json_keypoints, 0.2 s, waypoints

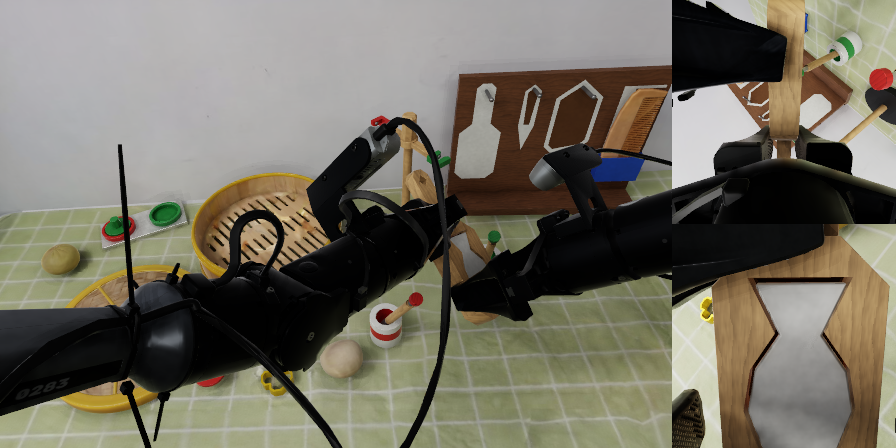R 308 -103 169, 31 64 -70, 64 -69 -35, 79. L 362 -62 199, 70 -64 -32, 19 59 -78, 19. Camera 18 20 539, 71 4 -70, -1 -100 -7
{"right": {"points": [271.2, -180.7, 253.3, 276.4, -69.3, 186.7, 339.6, -137.6, 151.7]}, "left": {"points": [278.0, 15.2, 237.0, 365.9, -49.8, 183.7, 358.4, -73.3, 214.5]}}

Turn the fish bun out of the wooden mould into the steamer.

{"right": {"points": [269.4, -182.5, 254.9, 274.5, -71.1, 188.2, 337.5, -139.7, 152.8]}, "left": {"points": [278.3, 15.3, 241.3, 366.0, -53.5, 194.5, 360.2, -70.3, 217.3]}}
